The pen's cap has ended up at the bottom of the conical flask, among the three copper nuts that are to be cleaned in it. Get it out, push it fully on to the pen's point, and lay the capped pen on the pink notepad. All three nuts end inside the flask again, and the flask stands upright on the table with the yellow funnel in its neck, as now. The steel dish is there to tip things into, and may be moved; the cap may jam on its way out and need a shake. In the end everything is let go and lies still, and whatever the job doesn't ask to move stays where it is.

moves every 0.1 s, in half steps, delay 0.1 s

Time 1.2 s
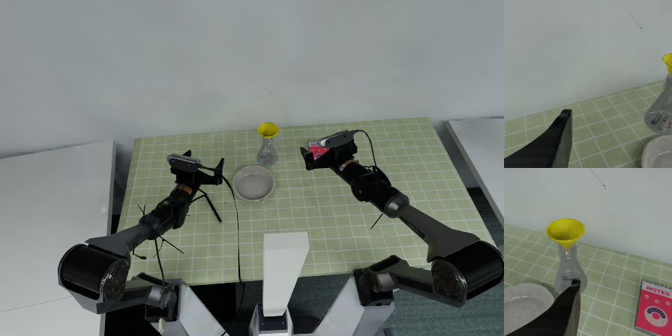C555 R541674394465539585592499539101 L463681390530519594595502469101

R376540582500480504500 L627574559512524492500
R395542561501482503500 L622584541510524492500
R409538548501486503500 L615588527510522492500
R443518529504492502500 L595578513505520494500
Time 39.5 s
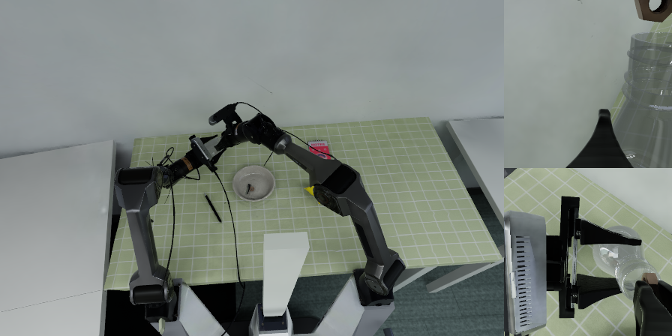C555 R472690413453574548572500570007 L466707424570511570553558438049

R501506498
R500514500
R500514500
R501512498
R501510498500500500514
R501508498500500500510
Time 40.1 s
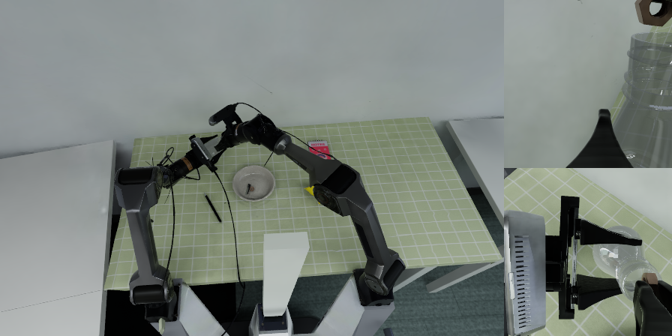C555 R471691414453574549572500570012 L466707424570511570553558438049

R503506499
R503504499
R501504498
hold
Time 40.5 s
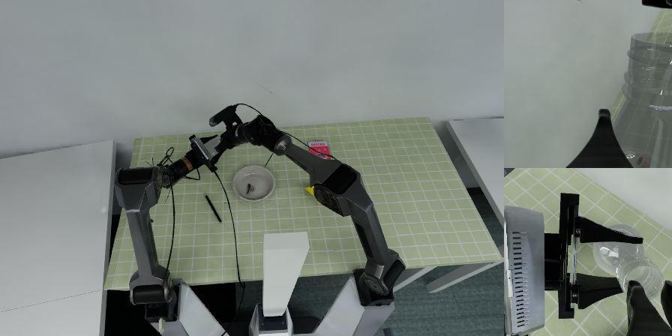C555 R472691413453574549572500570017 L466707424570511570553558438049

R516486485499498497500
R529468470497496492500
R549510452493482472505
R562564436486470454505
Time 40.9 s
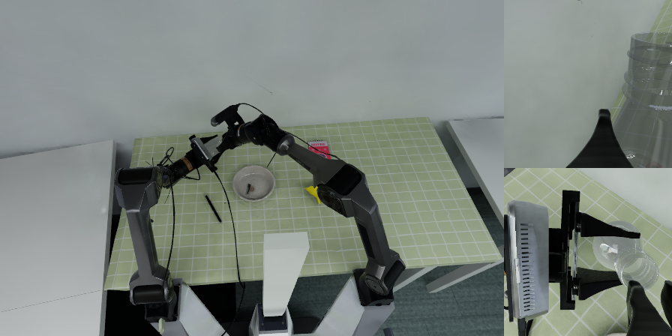C555 R475688410454575547570498571019 L466707424570511570553558438049

R576612421479458440508
R585632411474452433505
R588616409471450438507
R588598410471450443505
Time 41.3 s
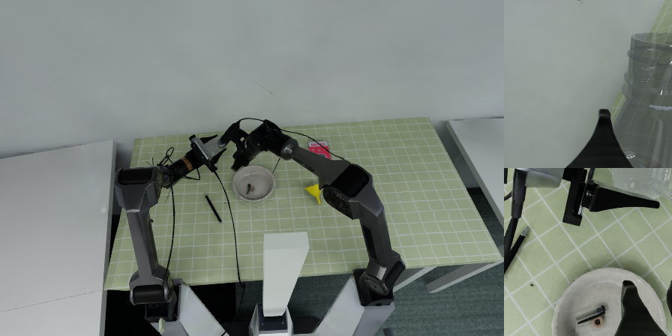C555 R486703399470590531552489585027 L466707424570511570553558438049

R575572422474458455505
R563554435478466466500
R541530459486478478500
R522514477492488488500
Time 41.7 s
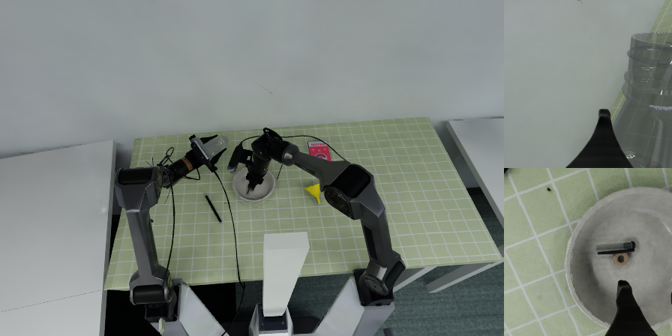C555 R497715387487598513529491595033 L466707424570511570553558438049

R512504488494494493500
R509504491495496496500
R509504491495498496500
R509504491495498496500
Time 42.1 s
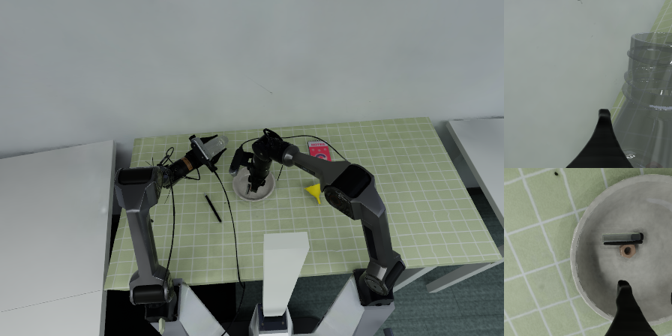C555 R497715387487598513527491596033 L466707424570511570553558438049

R508504493
R505504494
R502502496
hold
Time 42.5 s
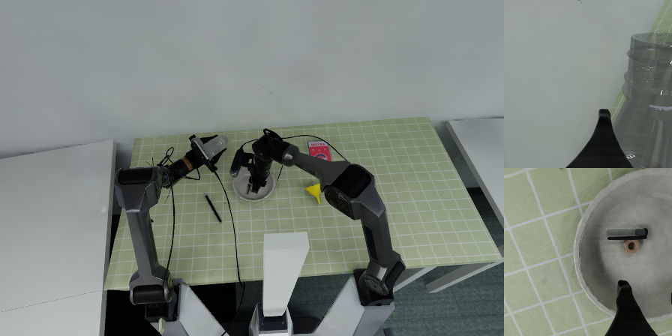C555 R498715386489599511526492596033 L466707424570511570553558438049

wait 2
R493524506
R487546514
R484564515
R483572518
R484562515
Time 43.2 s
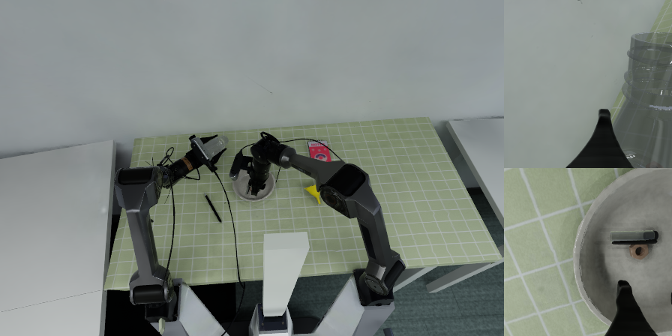C555 R497723386490599509526493596033 L466707424570511570553558438049

R489554510
R487542509
R482534509
R485522509
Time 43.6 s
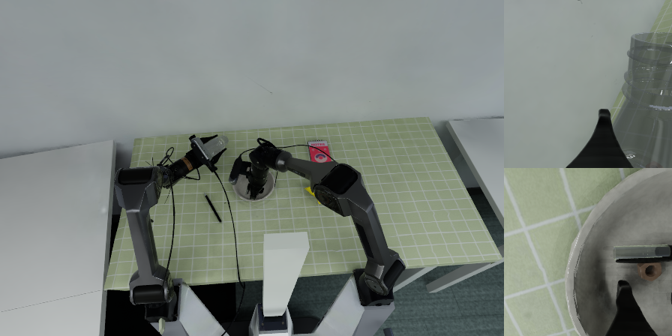C555 R497730387490599509526494596033 L466707424570511570553558438049

R487510509
R487504509503500503495
R487504509503500503495
R489504510503500503490
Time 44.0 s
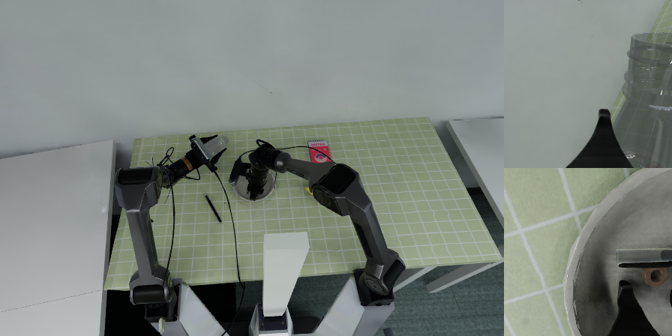C555 R497731387491599509526494596030 L466707424570511570553558438049

R489504510504500502490
R492504507504500502490
R496504505502500501490
R498504504500500500491
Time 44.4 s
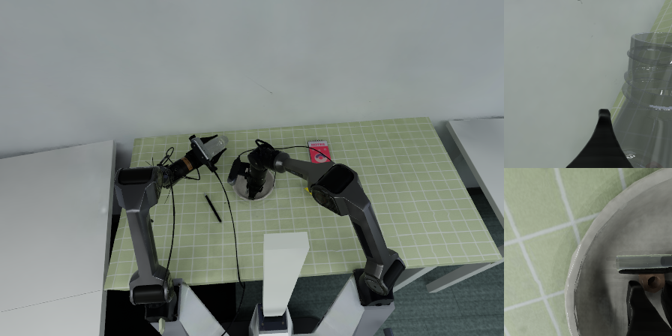C555 R495731388489599510526493596016 L466707424570511570553558438049

R499504502500502500492
R502504501500502500495
R503502499500500500495
R503502499498500499505
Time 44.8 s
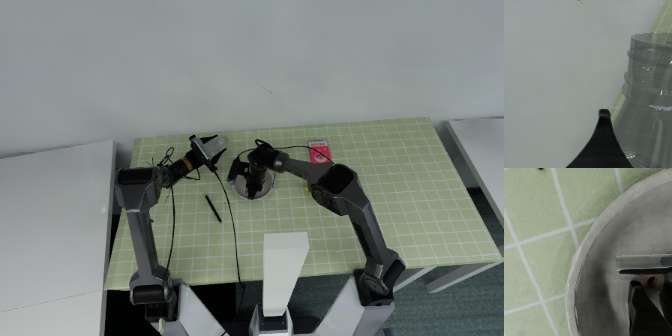C555 R495731388489599510526493596015 L466707424570511570553558438049

R503504497
R503502497
R503502497
R503502497
R502502496
R502502496
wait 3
R511472496
R520444494
R519402491
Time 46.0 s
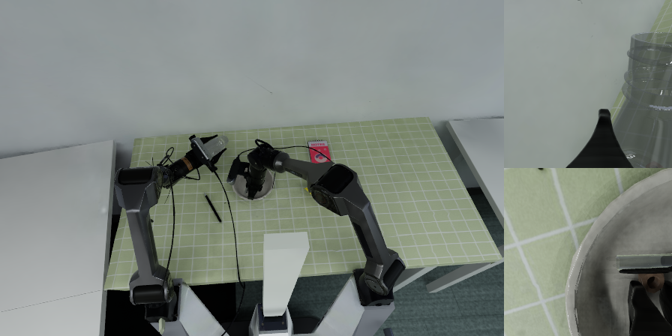C555 R496730387490599509526494596015 L466707424570511570553558438049

R516362494503502503500
R479350526515518520500
R445350556525534536500
R419364584535550554500
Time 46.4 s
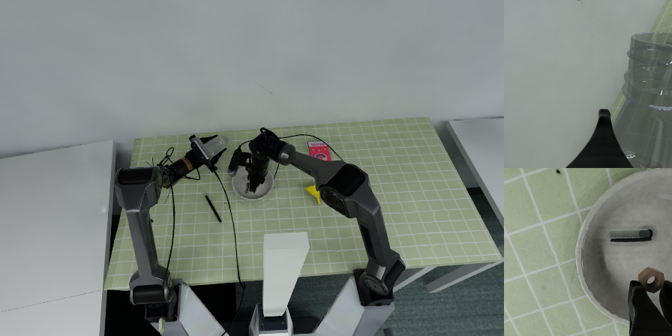C555 R494712389486598513532492594015 L466707424570511570553558438049

R406372593536556565500
R408370594535556571500
R415362589532552574500
R434394575525538560500
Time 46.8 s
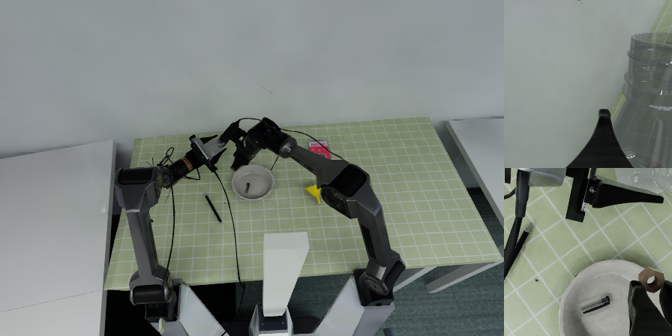C555 R482699401466588533559493580015 L466707424570511570553558438049

R446426563521526545500
R459470550514514526500
R467502542510506516500
R479500530509502509500
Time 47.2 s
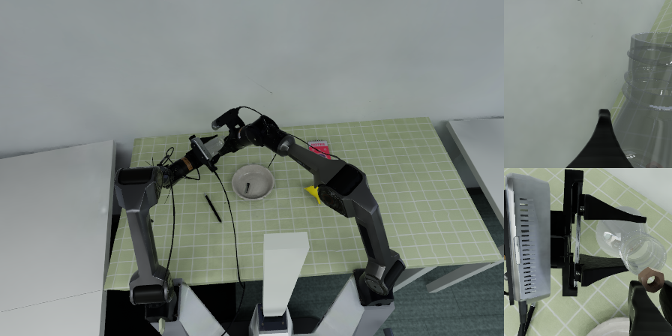C555 R474693410455577545571501570015 L466707424570511570553558438049

R486482520510502507500
R491466514509502509500
R492464512509502509500
R494464513510500507500
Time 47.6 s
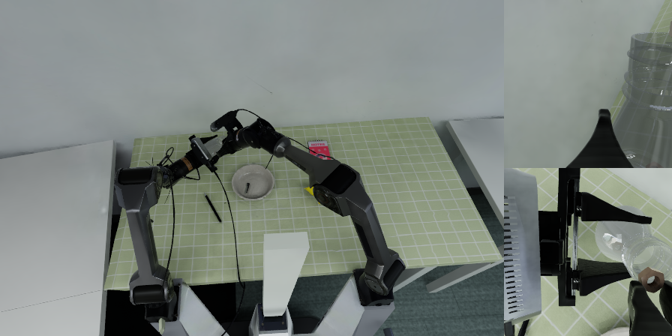C555 R473696411455577545572501570015 L466707424570511571553558438049

R493464510510500507500
R494468508508500506500
R497476505505500504500
R499482502
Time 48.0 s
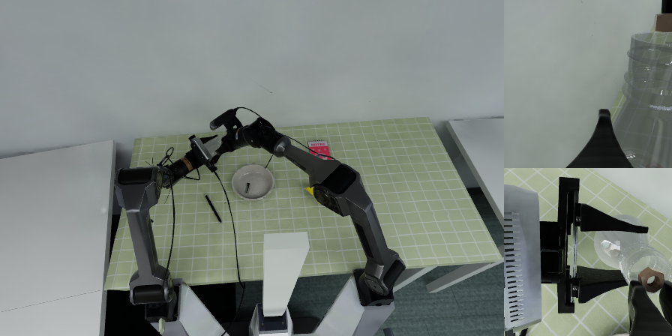C555 R472694413453575547572501570015 L466707424570511571553558438049

R500486500
R500492500
hold
hold
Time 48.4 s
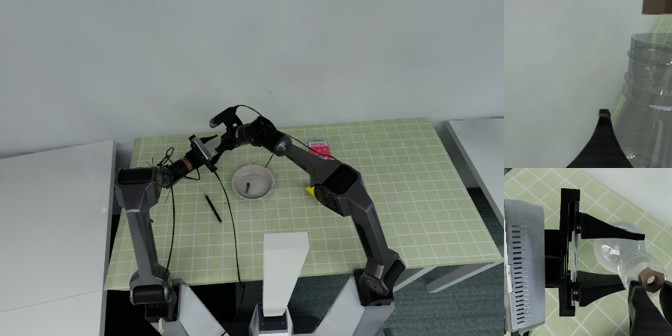C555 R472692413453574548572501570015 L466707424570511571553558438049

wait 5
R503504499
hold
hold
R503504499
hold
hold
hold
R502510501
R503518503
R503516503
R500510504
R497506505502500501514
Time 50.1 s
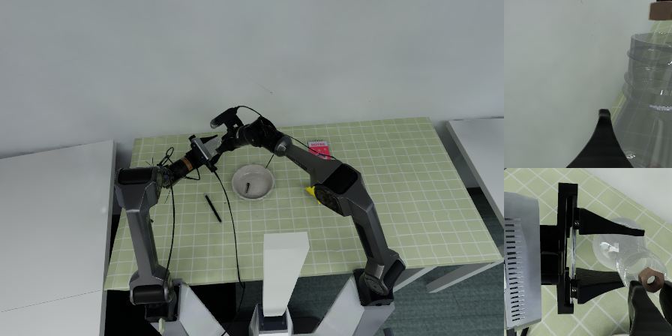C555 R472693413453575548572501569015 L466707424570511571553558438049

R496504505502500501510
R496504505
R497504503
R497504503
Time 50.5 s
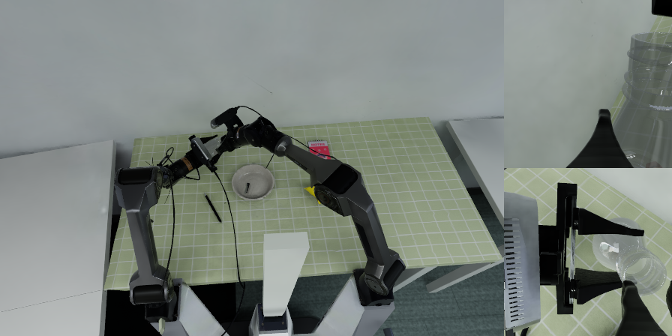C555 R472693413453574548572501569026 L466707424570511571553558438049

R497506501
R516488490
R532470479497502497500
R572484483489508490510
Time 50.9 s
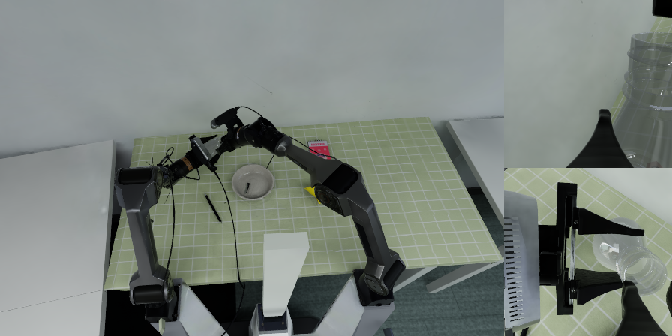C555 R474693412453575548572501569026 L466707424570511571553558438049

R608502490483514485510
R638534491475520478516 L525494512497494492500
R649554487468524474511 L549488523493488486500
R649558474466524473515 L578484532488482474500
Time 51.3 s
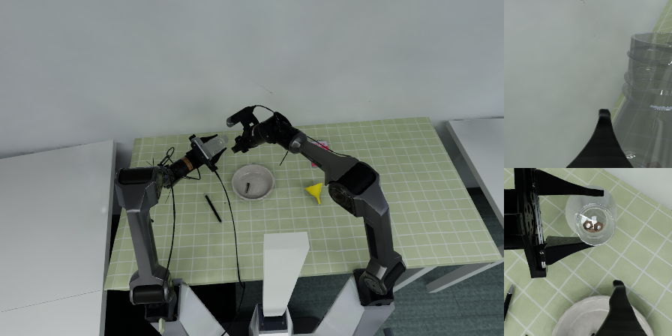C555 R493696411465583543578501562045 L469705425569509572557556439049

R648554465465524475511 L596486536481478469500
R647548453464524477516 L604492528477476465500
R646544446464524479511 L607502521471476462500
R643540434464524479516 L607512507467478461500
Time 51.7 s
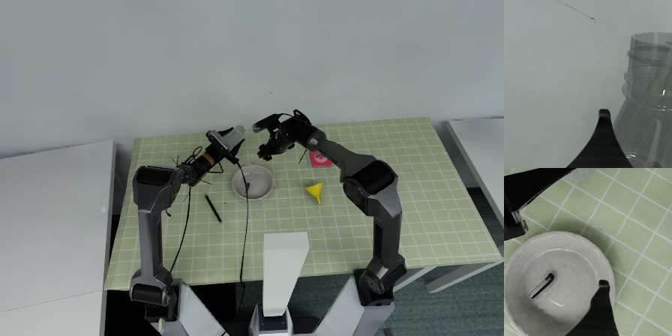C555 R517705406482594530586500551065 L486701430561503579572538442049

R640538426463524481512 L606518498465478462500
R628534418464524483515 L604524484462480463500
R618528416464524483510 L599530475461482465500
R595520423468520488510 L569550479470488475500
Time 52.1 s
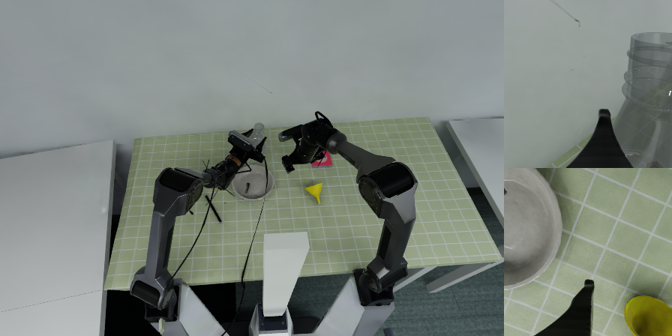C555 R538711395494599514592500539086 L505703428553505584584511446049

R576514431472516489506 L539568487481492484500
R545506455483510494500 L513568495489496495500
R522500471489504495500 L499554502495496497500
R508498482495502497500 L499526502
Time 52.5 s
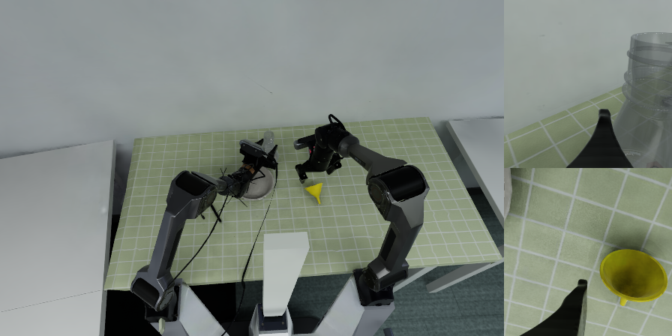C555 R547712388499600505594500533091 L510712425551510585586502448049

R505496485 L500508504
R505498485 L501502503501500498537
R504496486 L501502503500500500537
R503498488 L500506500500500500524
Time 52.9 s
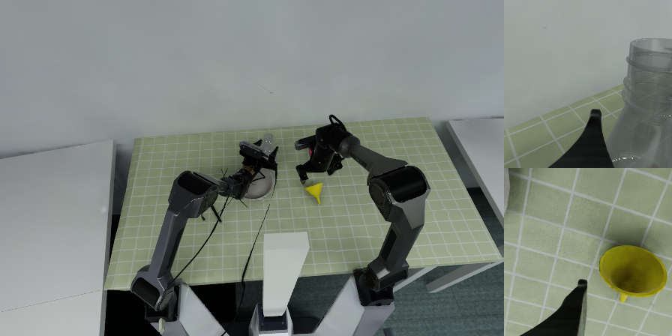C555 R547712387499600504595500532091 L510713426551508586586501449080

R503498493 L500510500497500501506
R502500496 L500510500
L500510500
L498510499
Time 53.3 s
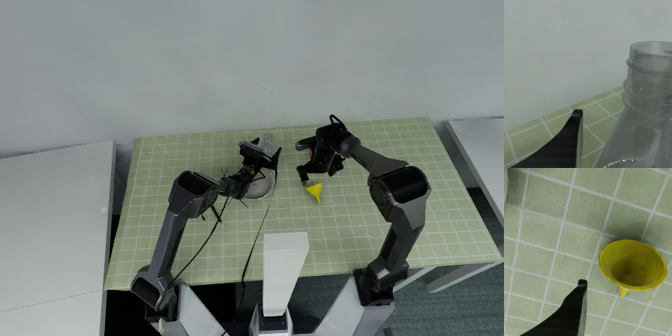C555 R548712386499600503595500532091 L510713426551508586586501449085

L498508499
L500504500
hold
hold
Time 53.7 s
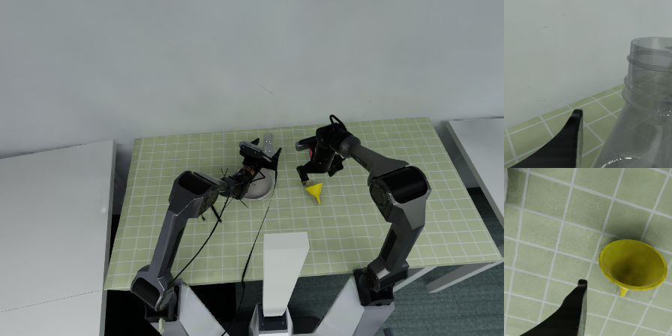C555 R548712386499600503595500532091 L510713426551509586586501449085

hold
hold
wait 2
R500524500
R499548502498504499500
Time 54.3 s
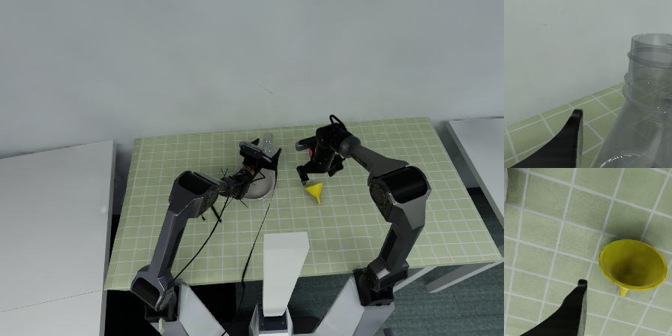C555 R548712386500600502595499532091 L510714426551510586586501449085

R498564504
R496572509
R496568509504502502495
R496564509504500502495
